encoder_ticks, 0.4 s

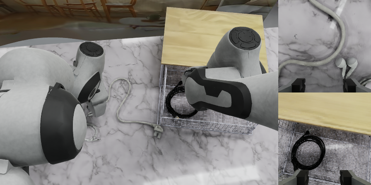R joints 19 1 -19 -146 0 154 46, 482 -225 198, 13 0 -99, -2 -100 0, 42. L joints -1 32 -4 -122 26 145 81, 533 199 47, -10 23 -97, -89 -46 -2, 49. Camera 87 40 960, 45 -4 -89, -9 -100 0
2260,2057,1831,391,2052,3795,2566,42,2041,2414,2003,656,2349,3693,2967,49

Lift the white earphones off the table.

2260,2057,1831,391,2052,3795,2566,42,2021,2400,2003,599,2356,3716,2929,50
